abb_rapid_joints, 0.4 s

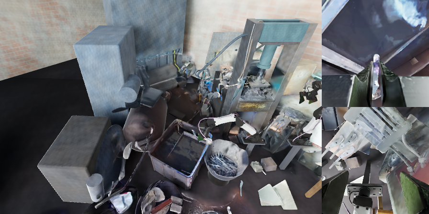R joints -12 86 110 -86 -5 -11, 278 -280 758, 48 -1 -88, 0 -100 1, 87. L joints 95 142 124 -59 -10 -111, -43 778 473, -20 21 -96, -42 86 28, 10. Camera -1257 1092 1836, 78 5 -62, 6 -100 0
T_ROB_R: MoveAbsJ [-12.0,85.6,110.3,-86.3,-5.3,-10.9], vmax, fine, tool0;
T_ROB_R: g_MoveTo 87.0;
T_ROB_L: MoveAbsJ [94.6,142.5,124.3,-58.6,-10.4,-110.8], vmax, fine, tool0;
T_ROB_L: g_MoveTo 10.2;

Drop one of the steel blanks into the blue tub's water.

T_ROB_L: MoveAbsJ [95.1,144.6,126.3,-56.0,-9.0,-111.9], vmax, fine, tool0;
T_ROB_L: g_MoveTo 0.0;
